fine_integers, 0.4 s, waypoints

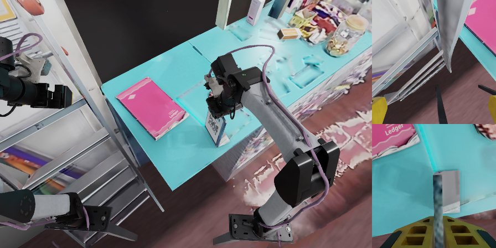R 339 -141 189, 28 14 -95, 45 -89 0, 6. L 274 357 300, 46 -1 -89, 2 -100 2, 94. Camera -90 -42 827, 50 1 -86, 5 -100 2
33940,-14092,18874,-29507,-6990,-4672,578,27389,35655,29990,30369,411,7388,9440

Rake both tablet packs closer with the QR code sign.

34176,-14012,18267,-29525,-6973,-4768,0,27379,35647,29989,30365,413,7384,9440
